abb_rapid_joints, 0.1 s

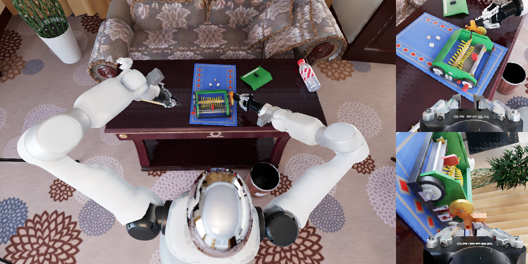R joints -135 -48 59 85 15 27 32, 659 -100 65, 59 78 -20, 28 4 96, 14. L joints 88 56 -44 -101 -105 19 37, 517 164 171, 31 -49 -82, -85 -53 0, 23. Camera -84 43 1054, 46 2 -89, 6 -100 1
T_ROB_R: MoveAbsJ [-134.6,-48.3,59.4,84.8,14.9,26.9,32.2], vmax, fine, tool0;
T_ROB_R: g_MoveTo 13.7;
T_ROB_L: MoveAbsJ [88.2,55.6,-43.6,-101.3,-104.8,18.9,36.7], vmax, fine, tool0;
T_ROB_L: g_MoveTo 23.4;

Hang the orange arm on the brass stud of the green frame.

T_ROB_R: MoveAbsJ [-134.5,-48.5,59.5,85.0,15.0,26.6,32.1], vmax, fine, tool0;
T_ROB_R: g_MoveTo 0.0;
T_ROB_L: g_MoveTo 23.6;
